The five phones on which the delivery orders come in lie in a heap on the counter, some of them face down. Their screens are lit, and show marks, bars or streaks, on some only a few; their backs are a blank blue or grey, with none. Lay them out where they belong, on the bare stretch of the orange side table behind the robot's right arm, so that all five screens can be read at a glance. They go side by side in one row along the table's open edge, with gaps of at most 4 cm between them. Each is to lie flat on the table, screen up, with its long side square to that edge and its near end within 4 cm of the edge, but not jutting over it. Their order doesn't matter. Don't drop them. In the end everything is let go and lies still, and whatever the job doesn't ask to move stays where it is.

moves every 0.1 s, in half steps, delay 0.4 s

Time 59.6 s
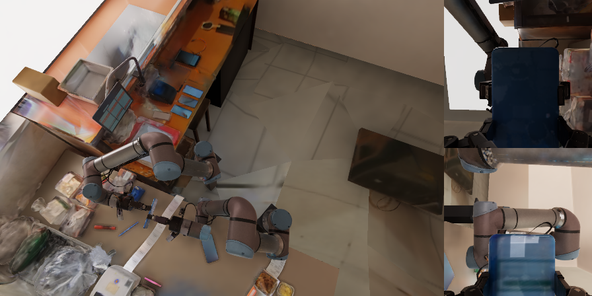C569 R412817287597506477505400498076 L404817279403491525491600502076

R480490519503504509490 L524514488500498492500
R475484535505508517490 L535524478500496483500
R483488566510516534490 L541550462501492466500
R494494593516522549490 L544574448501488449500
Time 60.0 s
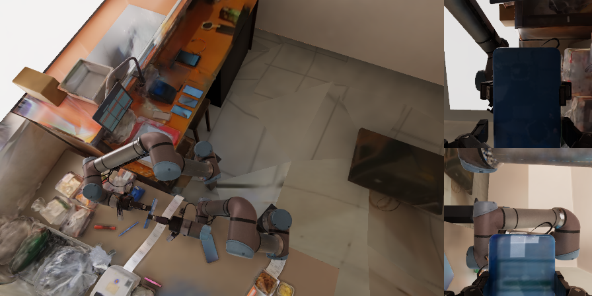C569 R412817287597506477506400498076 L405817279403491525491600502088

R502524622521528563490 L549602432503484434500
R507550642528532573490 L553624422502480424500
R498580658532534577490 L565642414502478415500
R488600668536534582490 L576652409503478412500
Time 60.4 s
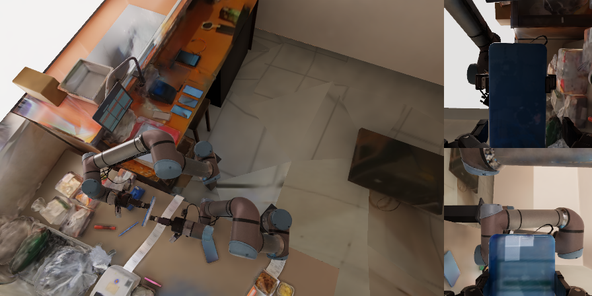C569 R410816292595515473514401495076 L409820276403500523500600502088

R472612680540536580490 L595658408503478410500
R461616688542536579490 L610658407503478410500
R449612697543536575490 L630654408503476410500
R443606705545536571490 L643650409503476410500
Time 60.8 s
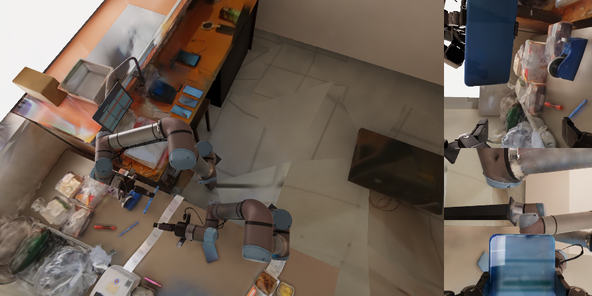C569 R410822309582545465541411481076 L415835267406530515531595505088

R442594712546536566490 L660640413503476410500
R440584719545536562490 L672632414503476410500
R444570723545536556490 L685618419503476410500
R448560728545536554490 L695606421503478410500
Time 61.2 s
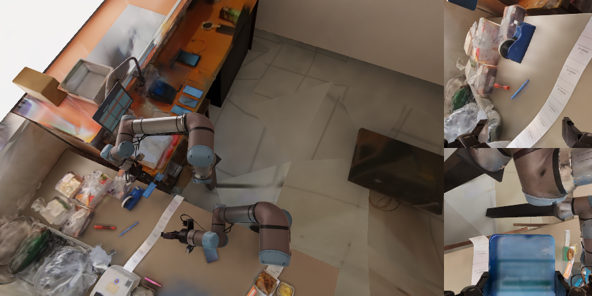C569 R405837335554577466565436458076 L430855255426567507567574511088

R458550732545536548490 L703592424504478411500
R466540735544536544490 L709580424503478412500
R480532739541536538490 L695564426502480421500
R492526739540538534490 L680554426502482429500
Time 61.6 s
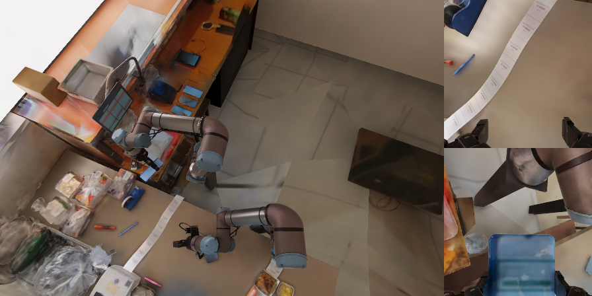C569 R398846358531591474570459441076 L448869246451587502586548518088

R512520737533540526490 L640542436502486446500
R527518736531542521490 L603532446503490462500
R551516732521544513490 L565520464501494477500
R568516727515546508490 L539512477502496487500
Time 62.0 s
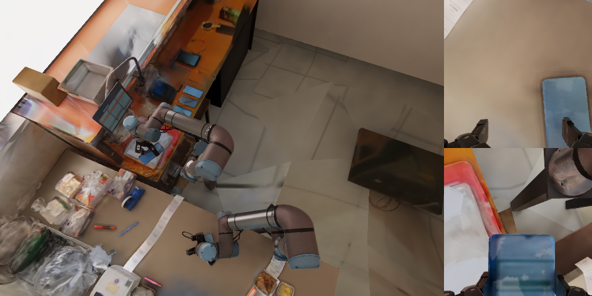C569 R394851386511599488565484425076 L472879237484599500595516526088

R584518723510548505490 L522508488502498493500
R594522719506548503490 L510504493
R600526717503550500490 L506504497
R601528715501550501490 L501502499
